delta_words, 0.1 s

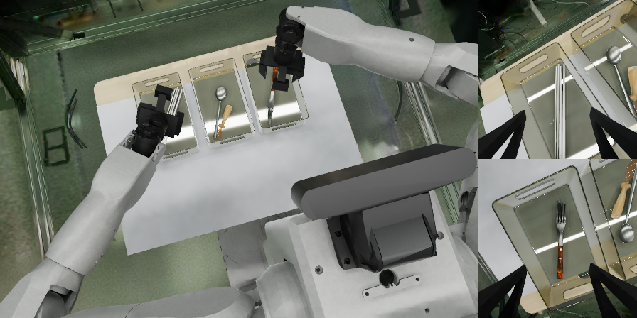R 116 973 439, -3 98 -21, -99 0 15, 80. L -223 978 336, 2 76 65, 96 17 -23, 79. Camera 1124, 0 98 19, 100 0 0

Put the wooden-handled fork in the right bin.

R right 1 up 1 away 1 tipleft 1 open 1 L tipaway 0 open 1
